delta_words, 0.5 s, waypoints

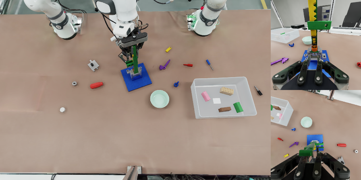R -39 754 491, 7 97 -23, -94 -1 -34, 27. L -51 935 522, 32 45 -83, -93 0 -37, 26. Camera 1022, -3 94 35, 100 4 0

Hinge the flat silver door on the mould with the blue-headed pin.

R left 2 up 26 away 5 tipaway 0 close 1 L right 42 up 19 away 33 tipaway 7 tipleft 3 open 1
